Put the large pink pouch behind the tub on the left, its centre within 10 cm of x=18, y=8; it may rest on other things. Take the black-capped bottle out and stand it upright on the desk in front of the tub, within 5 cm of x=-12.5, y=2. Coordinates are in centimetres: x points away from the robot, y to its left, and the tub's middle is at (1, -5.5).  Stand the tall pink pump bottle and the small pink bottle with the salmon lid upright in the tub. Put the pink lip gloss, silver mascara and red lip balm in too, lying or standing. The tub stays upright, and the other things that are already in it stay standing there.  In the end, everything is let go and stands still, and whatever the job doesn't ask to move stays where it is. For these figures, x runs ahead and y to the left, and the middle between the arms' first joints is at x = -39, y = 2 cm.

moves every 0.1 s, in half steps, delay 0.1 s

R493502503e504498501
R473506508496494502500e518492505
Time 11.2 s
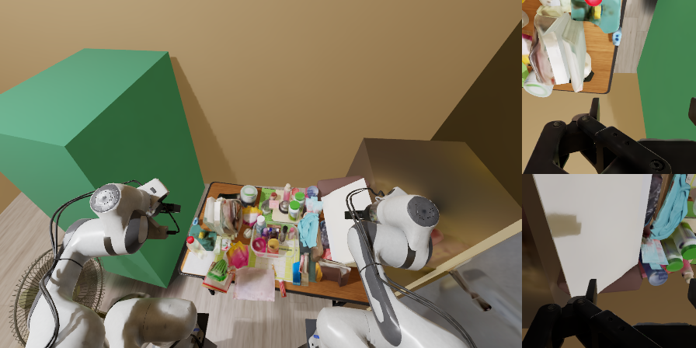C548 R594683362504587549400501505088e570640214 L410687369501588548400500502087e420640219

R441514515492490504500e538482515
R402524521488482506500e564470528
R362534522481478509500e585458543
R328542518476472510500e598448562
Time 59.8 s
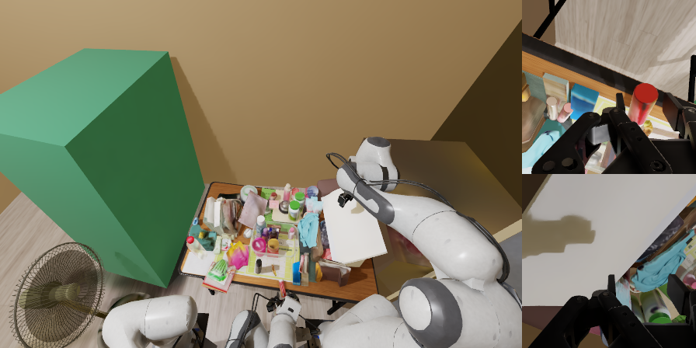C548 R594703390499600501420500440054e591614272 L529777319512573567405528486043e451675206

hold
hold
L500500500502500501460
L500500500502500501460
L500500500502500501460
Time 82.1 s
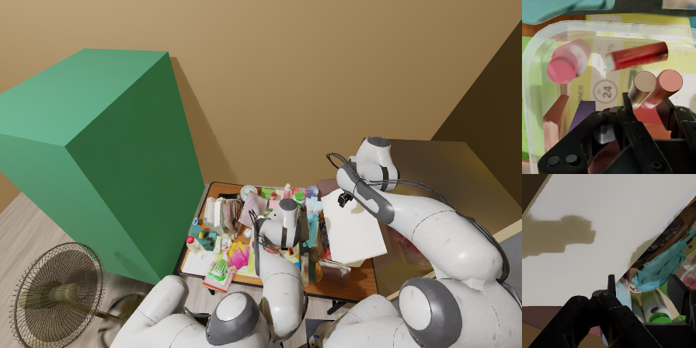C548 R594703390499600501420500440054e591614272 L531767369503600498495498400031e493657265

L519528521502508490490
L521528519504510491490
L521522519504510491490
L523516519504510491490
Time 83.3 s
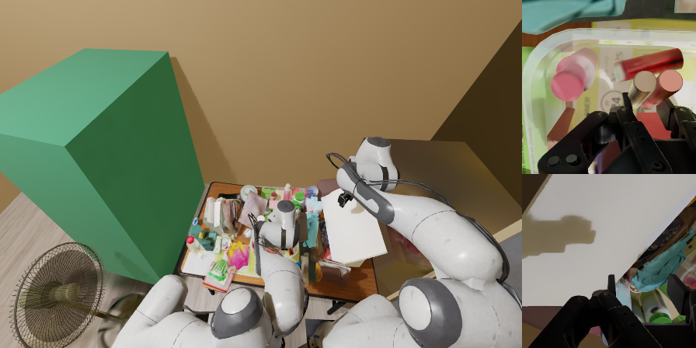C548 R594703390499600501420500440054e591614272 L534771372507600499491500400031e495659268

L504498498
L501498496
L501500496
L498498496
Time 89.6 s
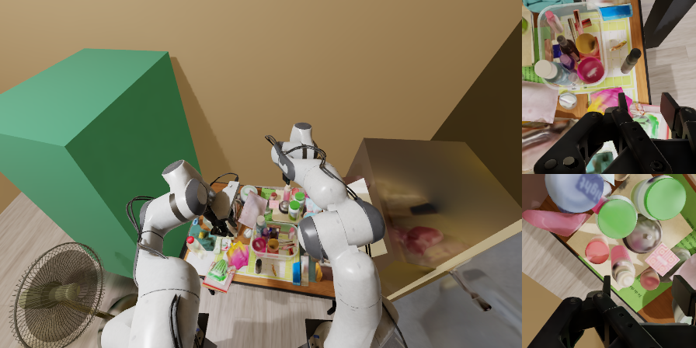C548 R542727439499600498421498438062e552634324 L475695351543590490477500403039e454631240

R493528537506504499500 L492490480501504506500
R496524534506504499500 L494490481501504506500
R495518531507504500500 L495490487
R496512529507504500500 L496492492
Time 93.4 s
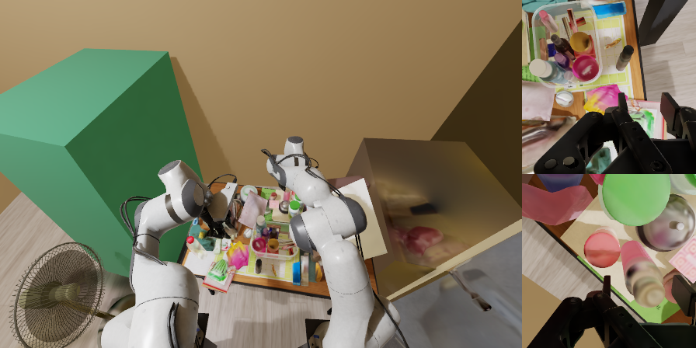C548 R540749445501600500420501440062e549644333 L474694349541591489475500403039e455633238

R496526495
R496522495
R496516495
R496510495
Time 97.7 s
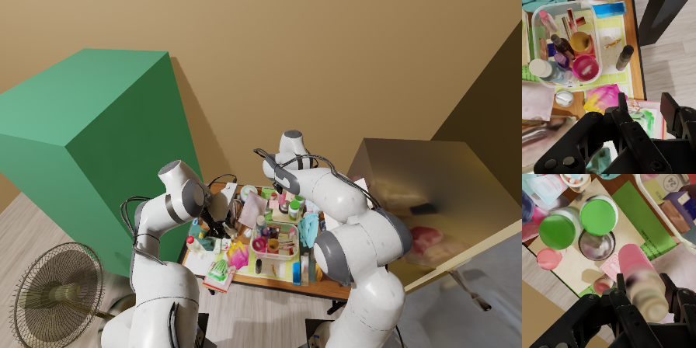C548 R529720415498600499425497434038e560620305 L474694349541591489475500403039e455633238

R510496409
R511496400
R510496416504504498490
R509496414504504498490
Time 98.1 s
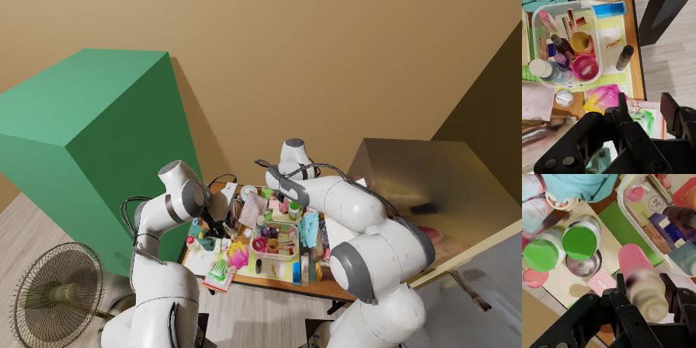C548 R530720403498600498426497433038e566616296 L474694349541590489475500403039e455633238

R509496411504504498490
R509498404504504498490
R508496420504504498490
R509496418504504498490
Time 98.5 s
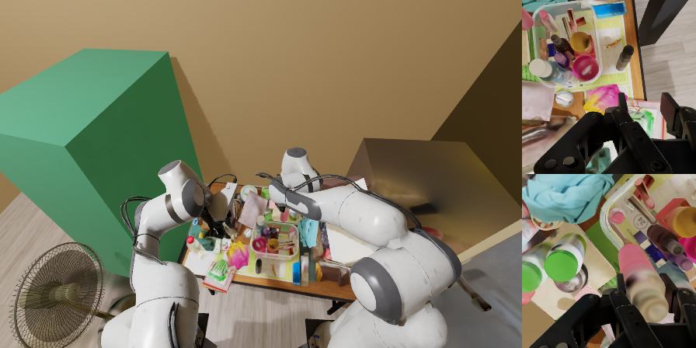C548 R530721390498600498426498433038e573614287 L474694349541590489475500403039e455633238

R510496416504504498490
R508498408504504498490
R507498424504504498490
R508506423506504499490
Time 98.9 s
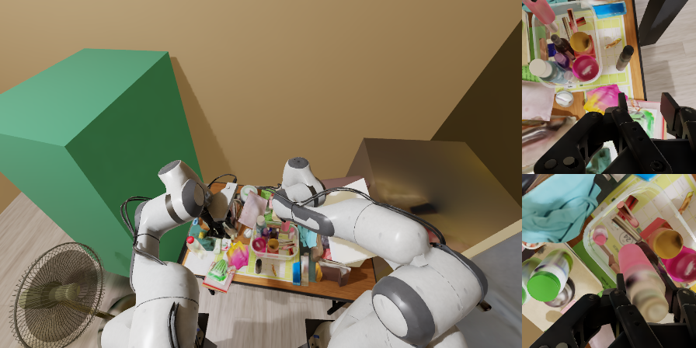C548 R531721379499600498427498432038e580613279 L474694349541590489475500403039e455633238

R509516421506504499490
R509524421504504498490
R508548440504506498490
R508568464504506498490
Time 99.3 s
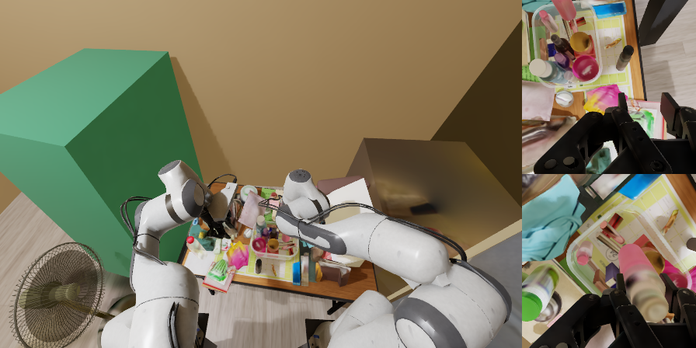C548 R531725366499600499427498431038e586613272 L474694349541590489475500403039e455633238

R509564484504506498490
R506574495502506497490
R505582503502506497490
R505564511502506497490
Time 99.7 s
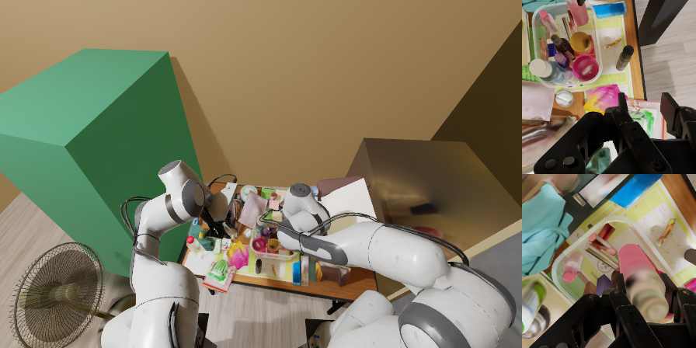C548 R531735362497600500428498431038e586613272 L474694349541591489475500403039e455633238

R504570508501506496490
R501570508501506496490
R500556507500506497490
R500556507500506497490
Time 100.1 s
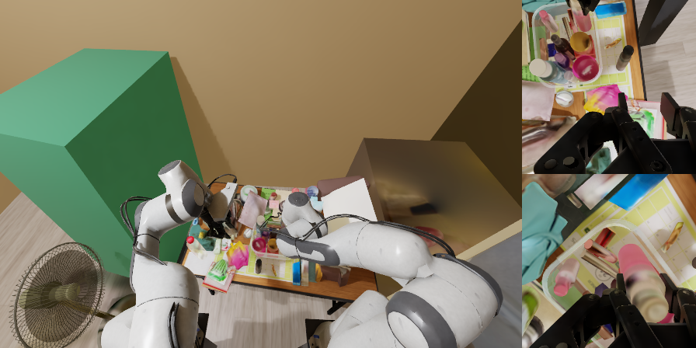C548 R531744361498600501428499431038e582613276 L474694349541591489475500403039e455633238

R499550509500508497490
R496548509498508499490
R496538509498508499490
R495534511498508499490
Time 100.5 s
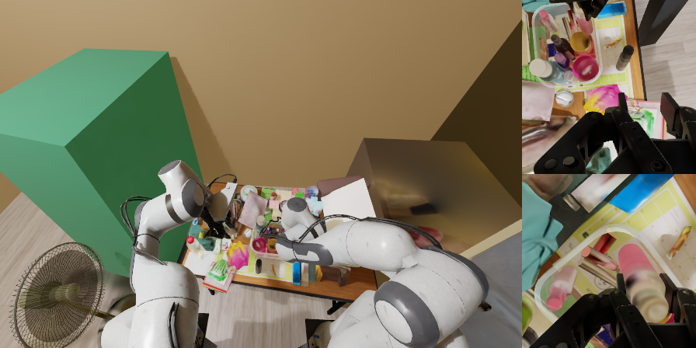C548 R531751361499600501428500431038e578613280 L474694349541591489475500403039e455633238

R495530511498506499490
R495528511500506500490
R496526509500506500490
R497526508497506500490
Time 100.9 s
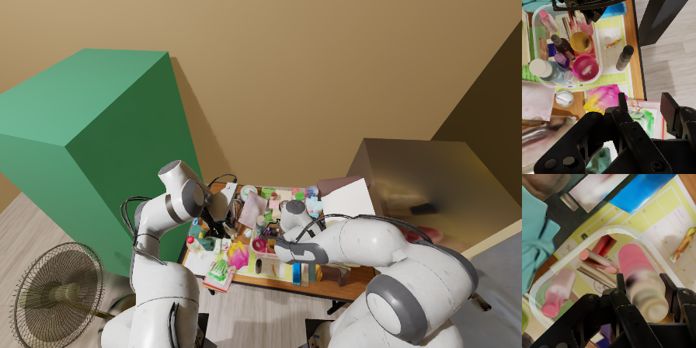C548 R531754361499600501428500431038e576613283 L474694349541591489475500403039e455633238

R497526508497508500490
R496522509497506500490
R498516510
R498512510
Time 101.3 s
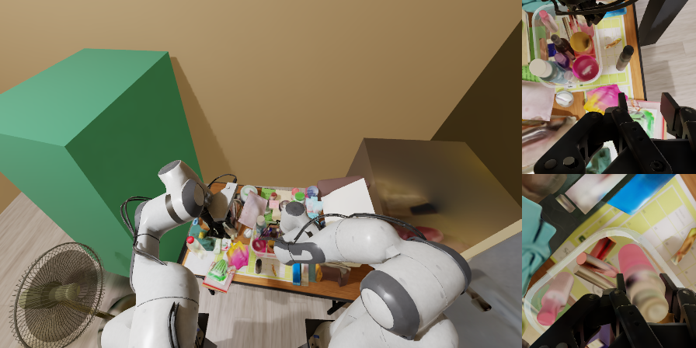C548 R531757361499600501427500432038e574613284 L474694349541591489475500403039e455633238

R498508510
R498504510
R498504510
R499504512
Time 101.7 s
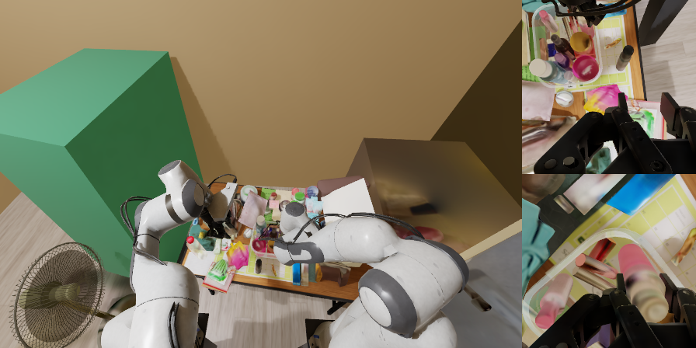C548 R531757361499600500426499432038e574613285 L474694349541591489475500403039e455633238

R498502510
R498502510
R498502506
hold
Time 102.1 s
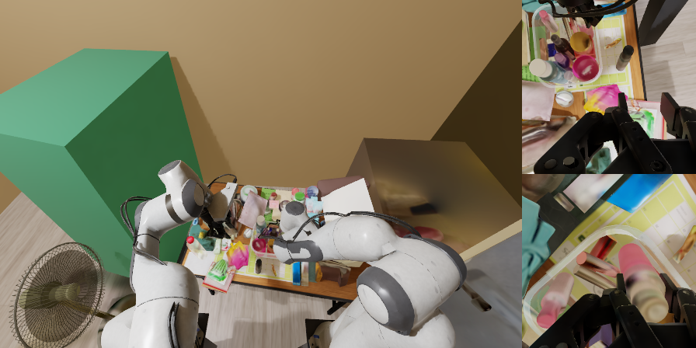C548 R531757362499600500426499433038e573614286 L474694349541591489475500403039e455633238

hold
hold
hold
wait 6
R504500498500500500525
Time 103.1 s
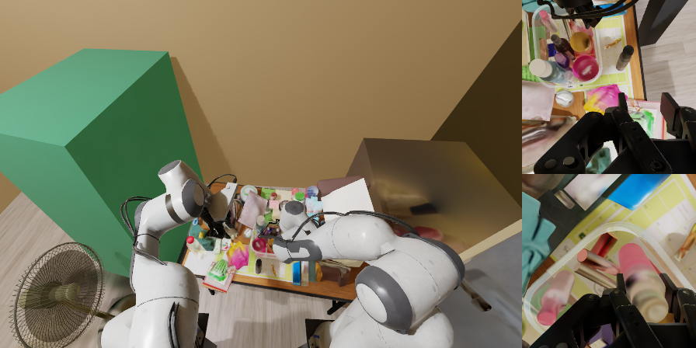C548 R530757362499600500426499433038e573614287 L474694349541591489475500403039e455633238

R504500498500500500525
R504500498500500500525
R501498498500500500518
R500496500502500501510
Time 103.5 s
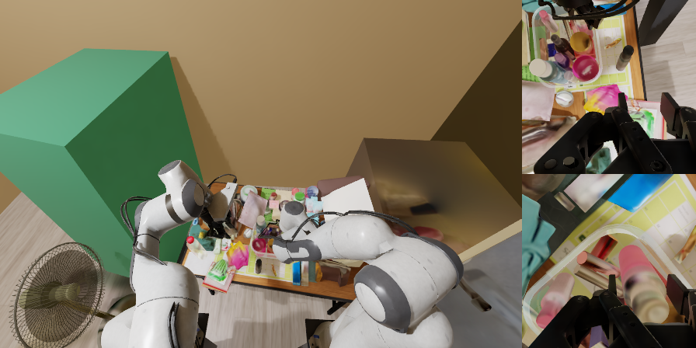C548 R531758362500600500426499433061e572614287 L474694349541591489475500403039e455633238

R499494502
R499494502
R499494502
R499494502
R499494502
R499494502
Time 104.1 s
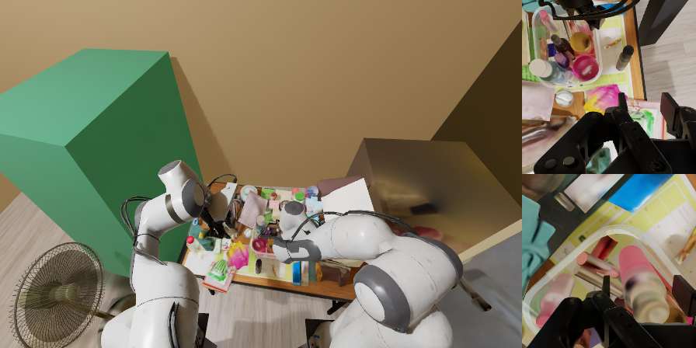C548 R531758362499600500426499433063e572614287 L474694349541591489475500403039e455633238

R500496500
hold
hold
R504502498
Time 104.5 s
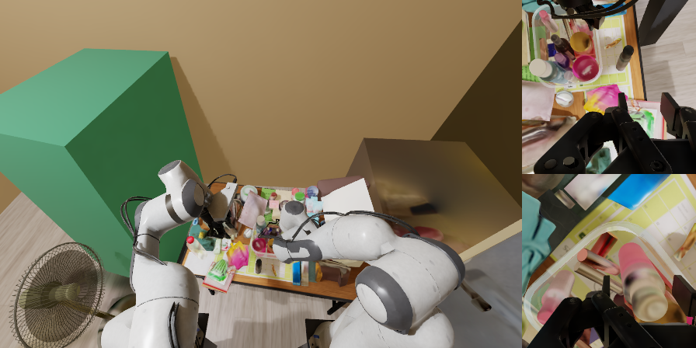C548 R530757362499600500426499433063e573614286 L474694349541591489475500403039e455633238

R502502497
hold
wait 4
R502454501
R502408501
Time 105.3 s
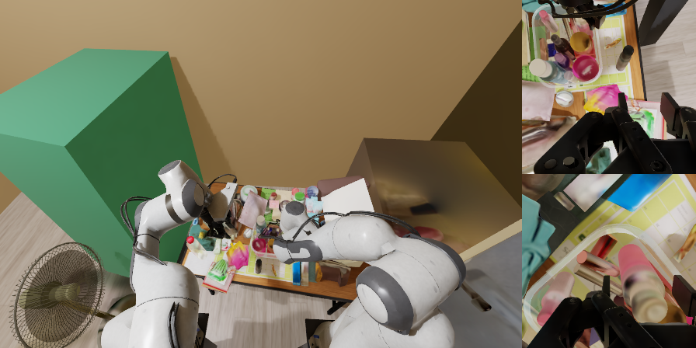C548 R531757362499600501426499433063e575613284 L474694349541591489475500403039e455633238

R502370511
R503346524
R508370547
R514404566498506496500
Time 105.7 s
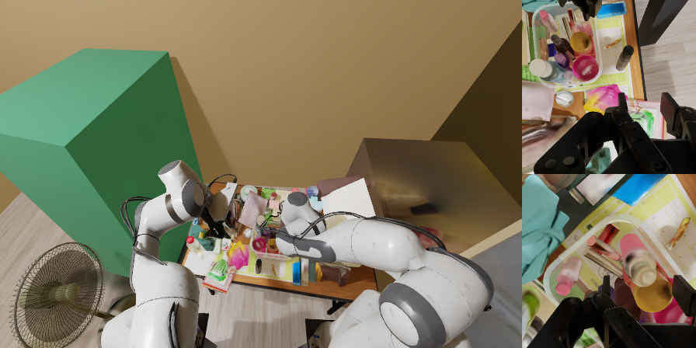C548 R531739365497600502427499432063e582613277 L474694349541591489475500403039e455633238

R517438580496504495500
R514472564495502494500
R513486572493500493500
R512494580492500494500
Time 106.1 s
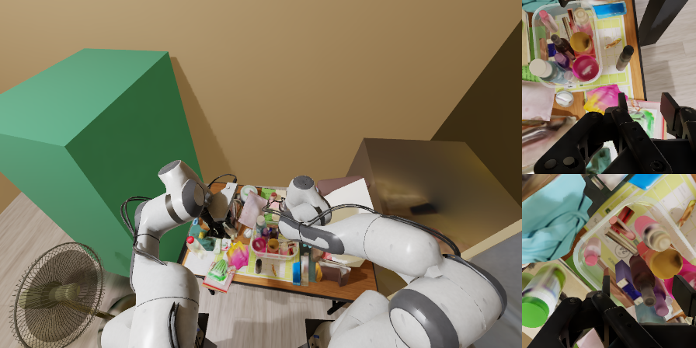C548 R534730374497600504425500433063e584613276 L474694349541591489475500403039e455633238

R514492595492500494500
R507496576491502496500
R507498581492502497500
R506502585492502497500
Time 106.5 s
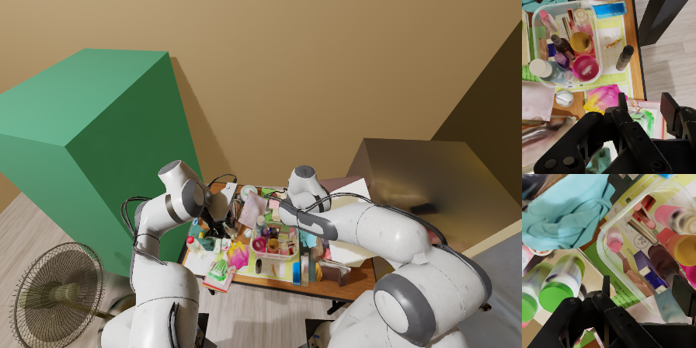C548 R537728385498600504425501434063e579613282 L474694349541591489475500403039e455633238

R511502596491504499500
R506504578491502499500
R507506583491502499500
R507506588492502497500
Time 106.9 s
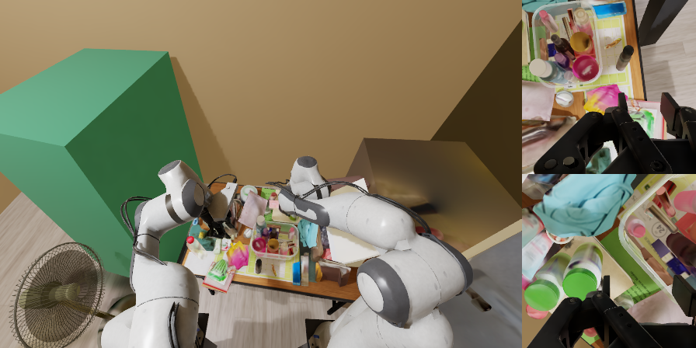C548 R540727396498600504424501435063e574614289 L474694349541591489475500403039e455633238

R507506598491504499500
R502506580491502499500
R503508583491502499500
R504508588492502497500
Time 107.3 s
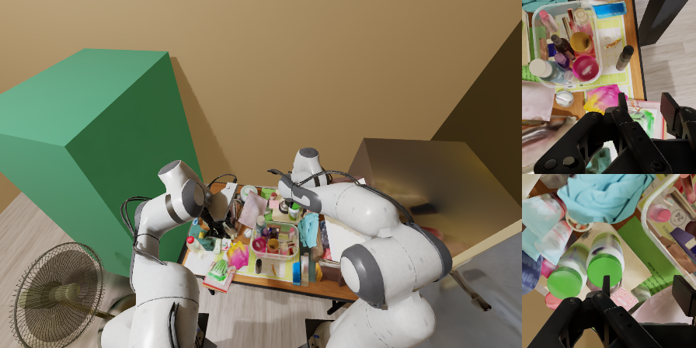C548 R544727407499600503423501436063e568616297 L474694349541591489475500403039e455633238

R506506599494502498500
R501508582493502500500
R501510586493502500500
R500510590493502500500
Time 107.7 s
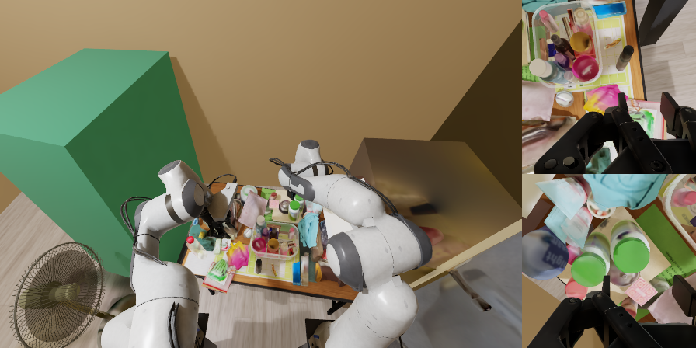C548 R547726418499600503422501437063e563620305 L474694349541591489475500403039e455633238

R502508602493502500500
R496508583493502500500
R496516585493500500500
R494524591494500501500
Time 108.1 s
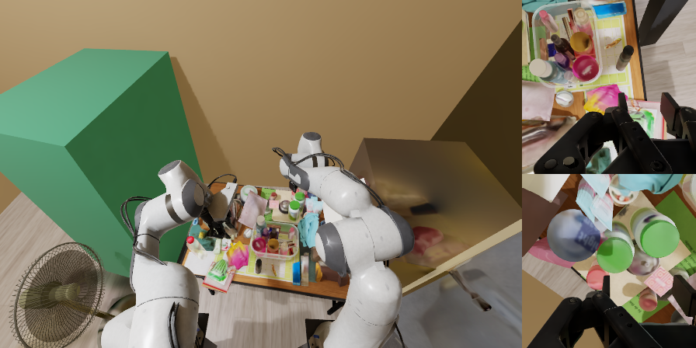C548 R551726428500600503421502439063e560624313 L474694349541591489475500403039e455633238

R496528600
R493554593494500501500
R490578581493500503500
R484592567493500503500
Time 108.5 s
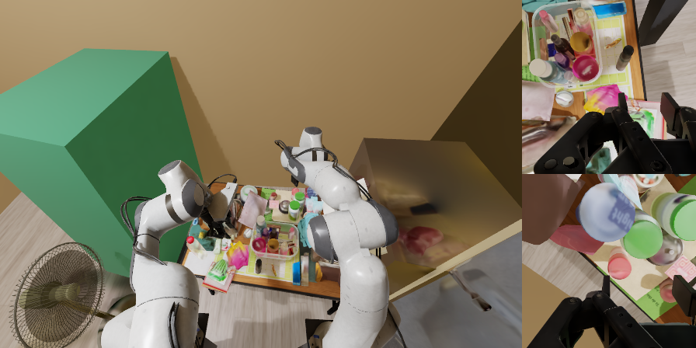C548 R554730440500600503420502440063e557631322 L474694349541591489475500403039e455633238

R479578551493498503500
R474570540
R470560533
R469554527
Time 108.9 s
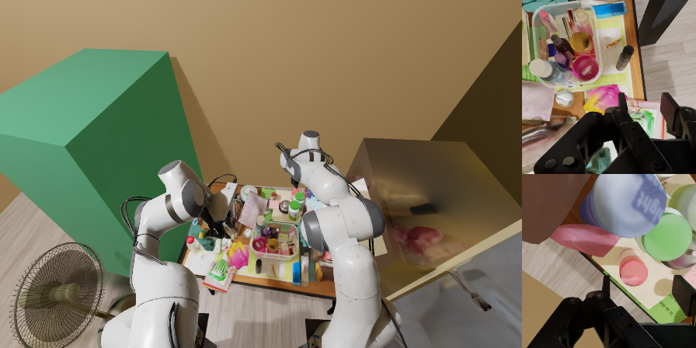C548 R556740443501600500420501440063e556637329 L474694349541591489475500403039e455633238

R471550524
R472546522
R473542520
R473538520
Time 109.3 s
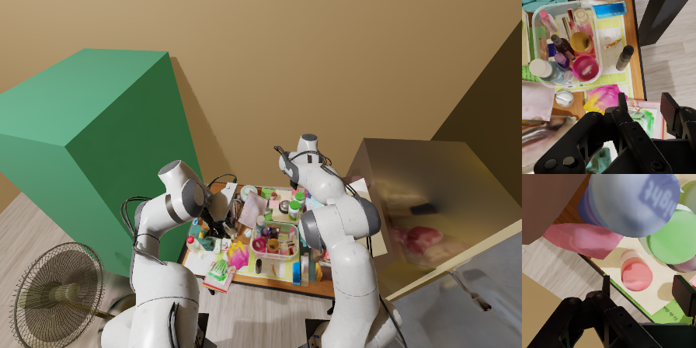C548 R555744444501600500420501440063e555639331 L474694349541591489475500403039e455633238

R473536520
R473536520
R472536519
R472530519
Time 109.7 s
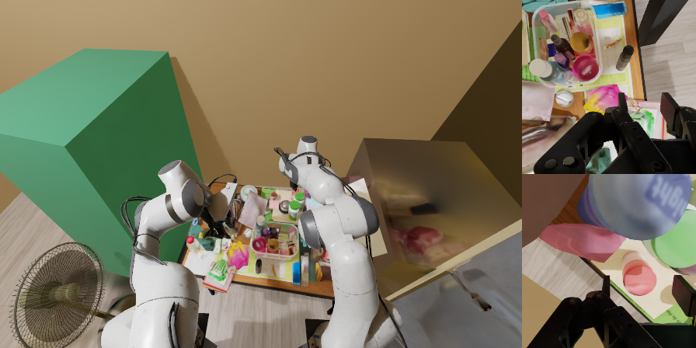C548 R556747444501600500420501440063e555640332 L474694349541591489475500403039e455633238

R472526519
R473520518
R471518516
R471516516
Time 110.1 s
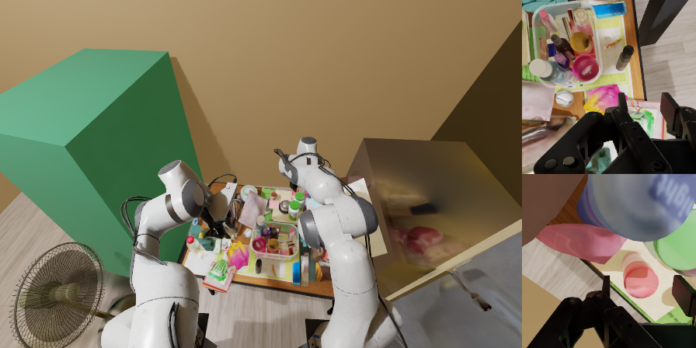C548 R556749445501600500420501440063e555641333 L474694349541591489475500403039e455633238

R471516516
R477516515
R486514512
R495508507
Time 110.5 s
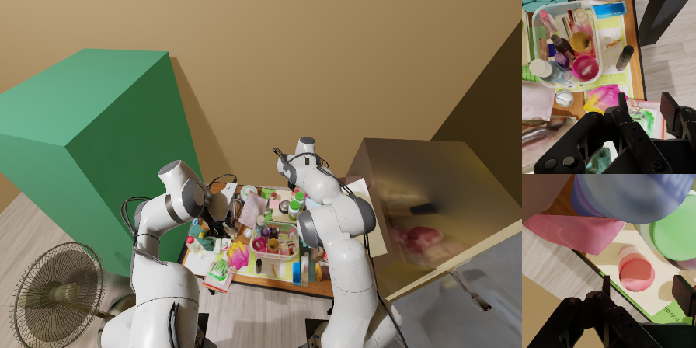C548 R553750446499600500420500440063e554643334 L474694349541591489475500403039e455633238

hold
R501496498
R501494496
R499494494
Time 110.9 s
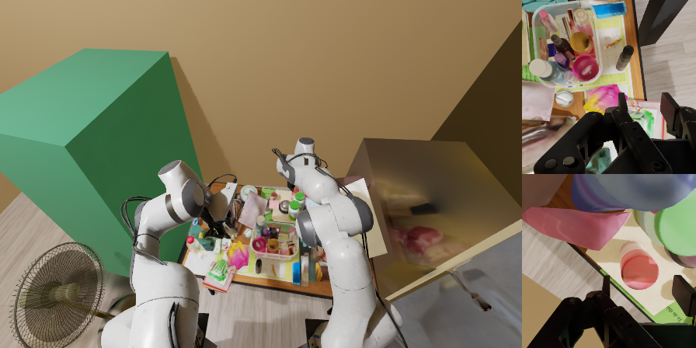C548 R552751448499600501420500439063e554644335 L474694349541590489475500403039e455633238

R499496492
R499496492
R499496492
R497496493
R499496494
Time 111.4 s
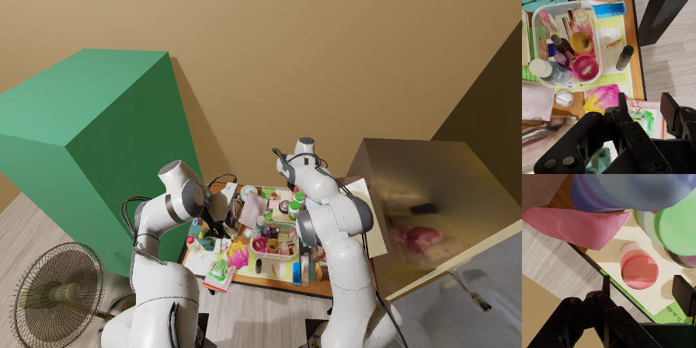C548 R552751447499600500420499439063e554644335 L474694349541590489475500403039e455633238

R499496494
R500496497
R500498497
hold
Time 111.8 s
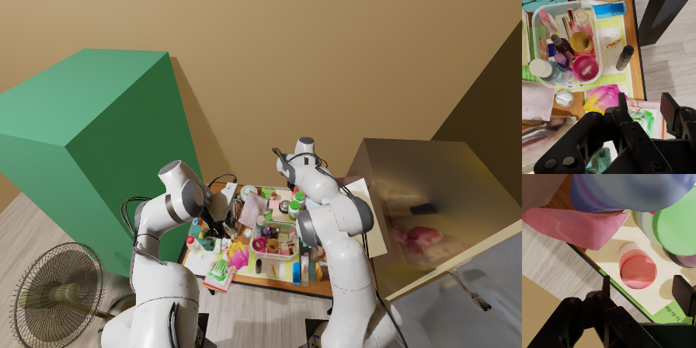C548 R552751447499600500420499439063e554644335 L474694349541590489475500403039e455633238

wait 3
R501516498
R501528498
R502536501
R503538507
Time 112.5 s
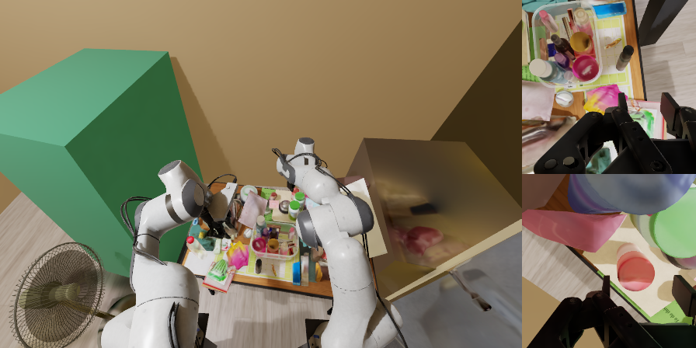C548 R552752446499600499420498439063e554644335 L474694349541590489475500403039e455633238

R504532512
R504532515
R504530515
R502532514
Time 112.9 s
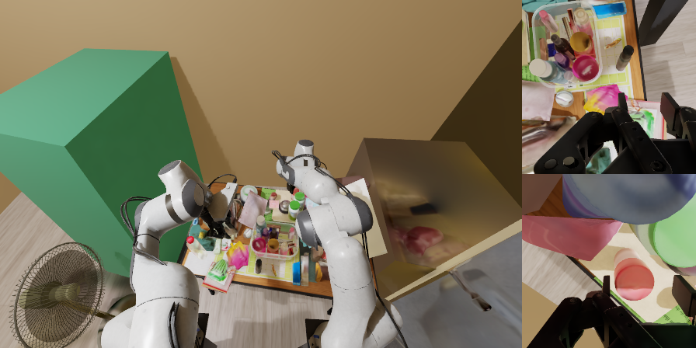C548 R552755445499600498420498439063e554645336 L474694349541590489475500403039e455633238

R502534514
R502532514
R502526514
R504520515
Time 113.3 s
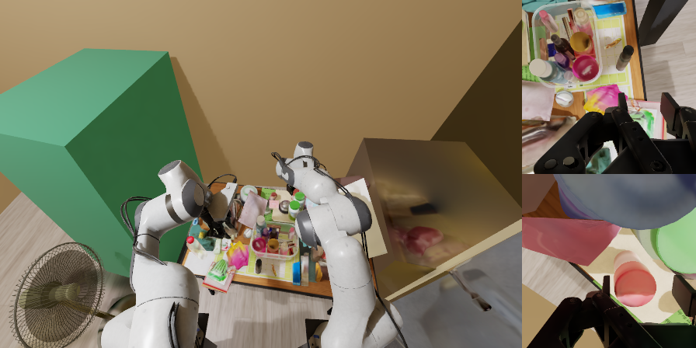C548 R552758445499600498420498440063e554646336 L474694349541590489475500403039e455633238

R503516517
R503514517
R503514517
R503512517
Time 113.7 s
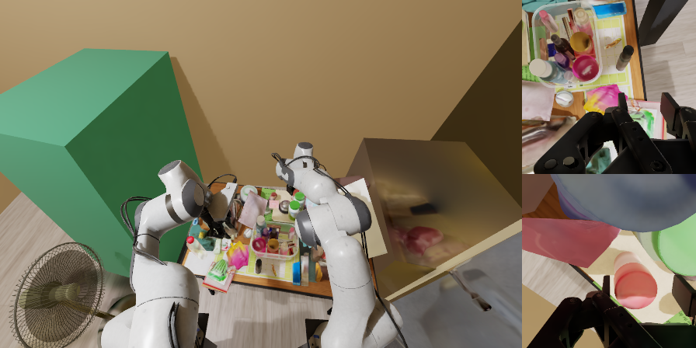C548 R552758445499600498420498440063e554646336 L474694349541590489475500403039e455633238

R504512512
R501510508
R501504506
hold
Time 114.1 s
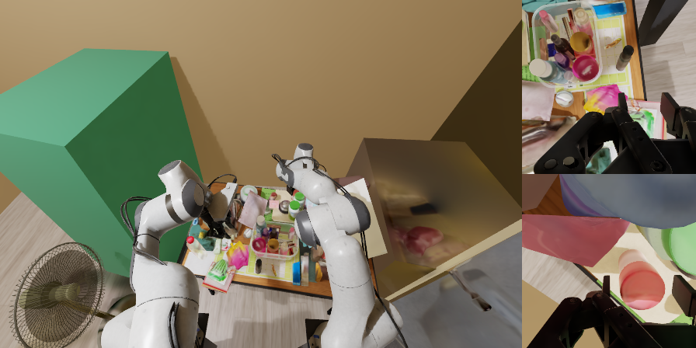C548 R552760446499600500420499440063e554647337 L474694349541590489475500403039e455633238

R498496503
R499496502
R499496502
R499496502
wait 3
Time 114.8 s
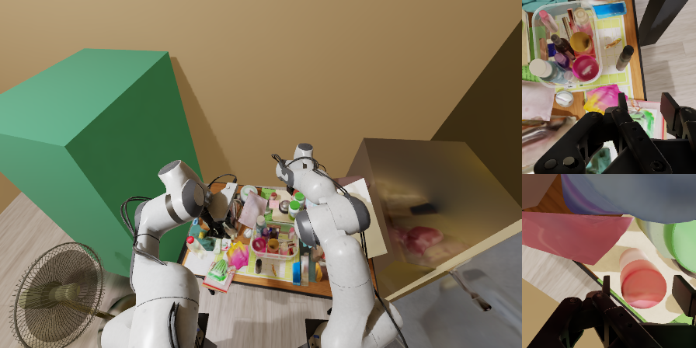C548 R552760447499600500420499439063e553647337 L474694349541590489475500403039e455633238

hold
hold
R500500497500500500460
R500500497500500500460
R500500497500500500460
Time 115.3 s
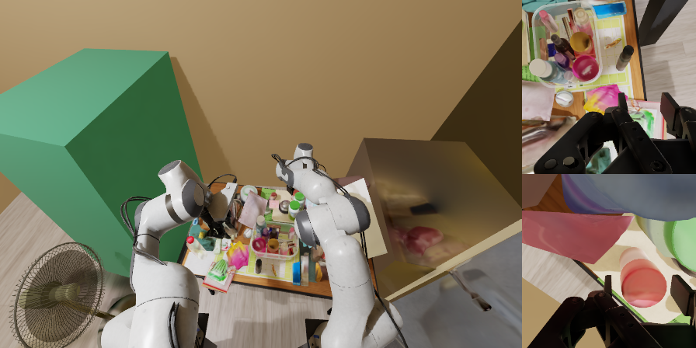C548 R552760447499600500420499439051e553647337 L474694349541590489475500403039e455633238

R500500497500500500460
R500500497500500500460
R500500497500500500460
R497452498500500500460
